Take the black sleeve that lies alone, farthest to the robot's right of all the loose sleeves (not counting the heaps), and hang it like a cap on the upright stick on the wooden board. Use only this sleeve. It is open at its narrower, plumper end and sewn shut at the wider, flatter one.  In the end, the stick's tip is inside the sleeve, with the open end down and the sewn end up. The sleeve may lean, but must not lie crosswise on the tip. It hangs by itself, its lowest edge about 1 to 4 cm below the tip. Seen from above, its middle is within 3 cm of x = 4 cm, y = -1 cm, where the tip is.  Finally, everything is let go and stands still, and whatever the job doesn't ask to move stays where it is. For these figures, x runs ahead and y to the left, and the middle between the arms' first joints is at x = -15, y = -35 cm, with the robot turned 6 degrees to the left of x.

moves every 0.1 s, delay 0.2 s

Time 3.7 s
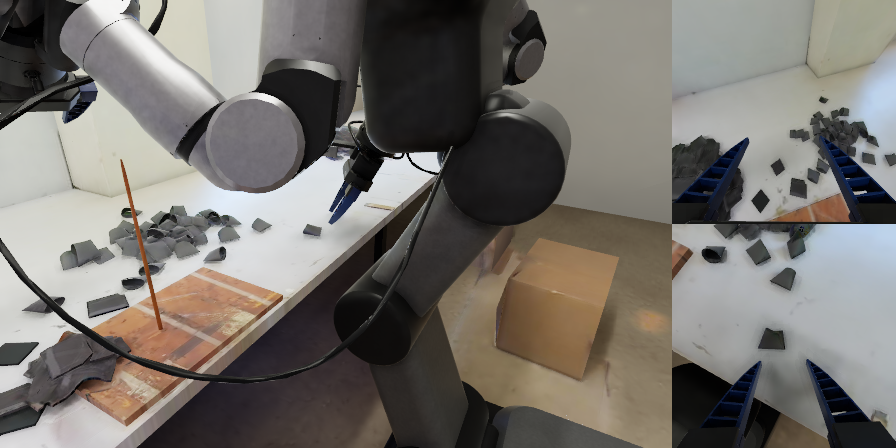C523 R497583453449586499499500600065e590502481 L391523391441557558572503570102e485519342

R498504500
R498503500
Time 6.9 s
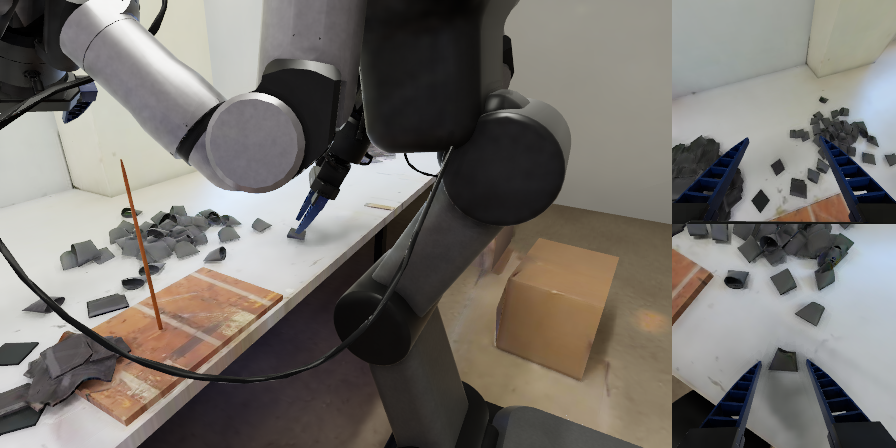C523 R480584443449586496492500600065e573512476 L391523391441557558572503570102e485519342

R498504499
R498504499
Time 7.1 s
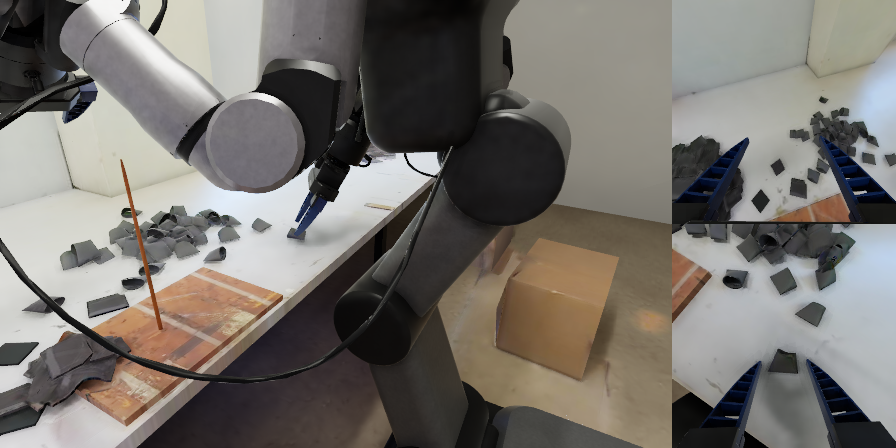C523 R480585443449586496492500600065e572512476 L391523391441557558572503570102e485519342

R498504500
R498504500
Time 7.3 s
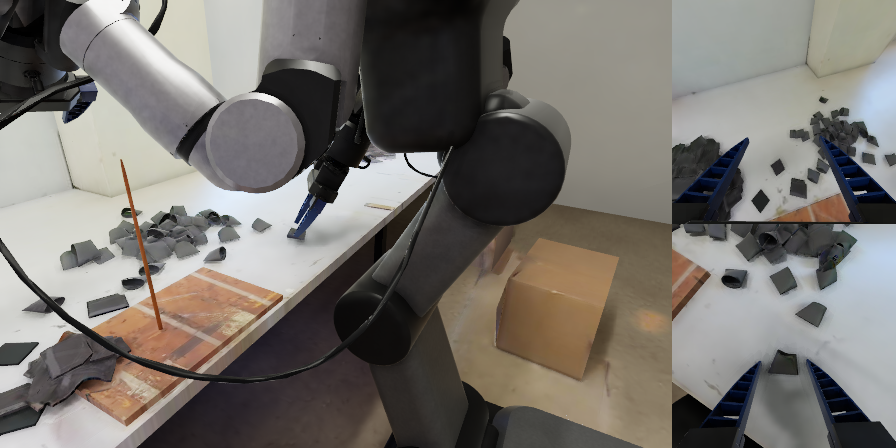C523 R479586443449586496492500600065e572512476 L391523391441557558572503570102e485519342

R498504499
R498504499
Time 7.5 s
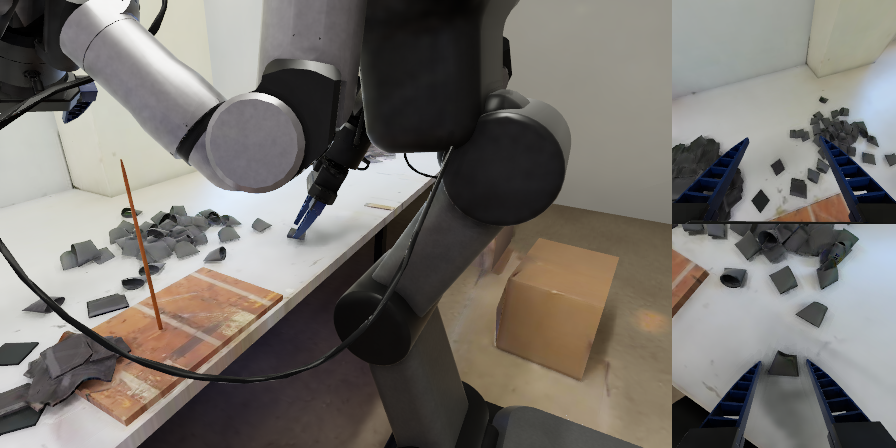C523 R479587443449586496492500600065e572513476 L391523391441557558572503570102e485519342

R498503500
R498503500
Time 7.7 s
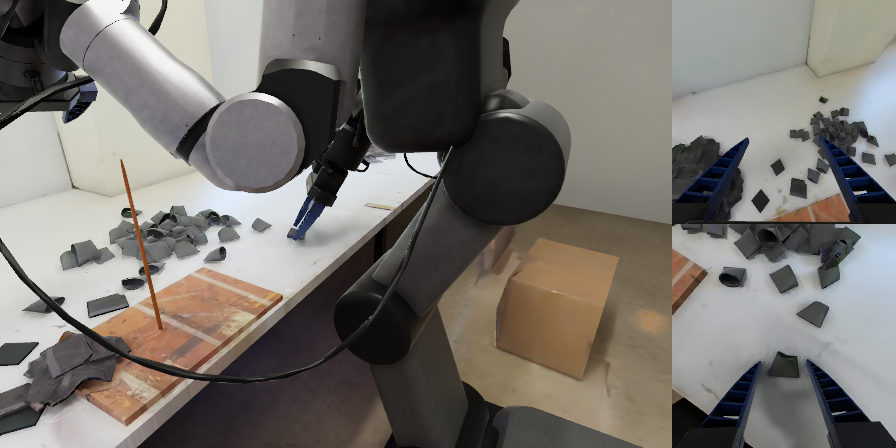C523 R479588443449586496492500600065e571513476 L391523391441557558572503570102e485519342

R497504500
R498503500
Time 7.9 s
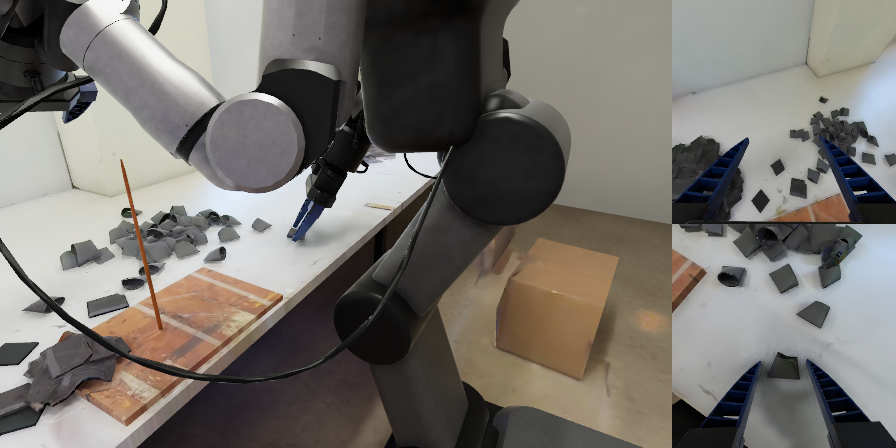C523 R478588443449586496492500600065e571513475 L391523391441557558572503570102e485519342

hold
hold
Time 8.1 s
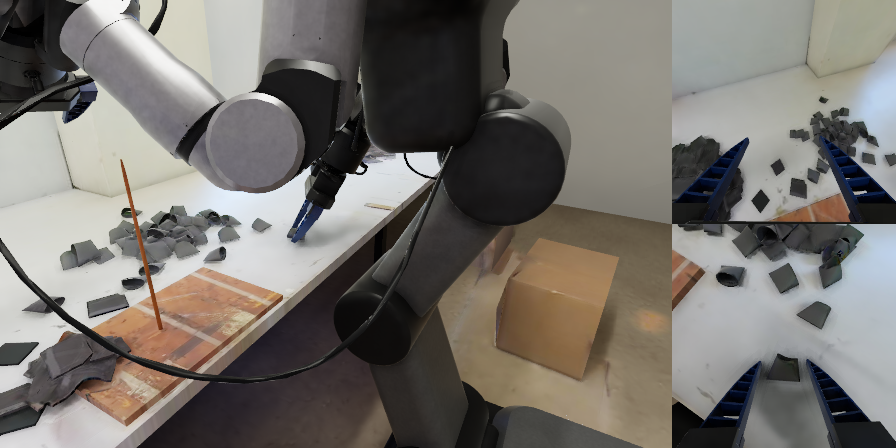C523 R478589443449586496492500600065e571513475 L391523391441557558572503570102e485519342

hold
hold
